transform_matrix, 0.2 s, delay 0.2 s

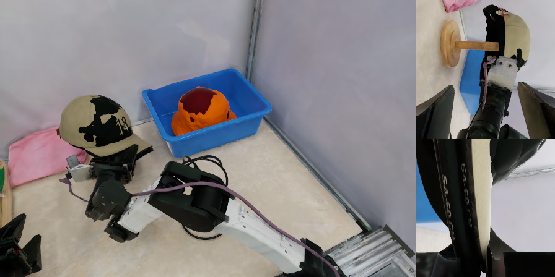R 459 -33 174, 88 -46 13, -17 -5 98, 9. L 324 239 163, 99 -8 -15, 15 -1 99, 69. Camera -114 -7 736, 65 -30 -70, -42 -91 -1
right matrix: 0.446 -0.174 0.878 0.459 0.887 -0.048 -0.460 -0.033 0.122 0.984 0.133 0.174; gripper: 0.009
left matrix: 0.081 0.150 0.985 0.324 0.997 -0.008 -0.081 0.239 -0.004 0.989 -0.150 0.163; gripper: 0.069

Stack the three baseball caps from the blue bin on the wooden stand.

right matrix: 0.458 -0.148 0.876 0.453 0.884 -0.029 -0.467 -0.030 0.094 0.989 0.117 0.170; gripper: 0.034
left matrix: 0.080 0.148 0.986 0.324 0.997 -0.007 -0.080 0.239 -0.005 0.989 -0.148 0.163; gripper: 0.070
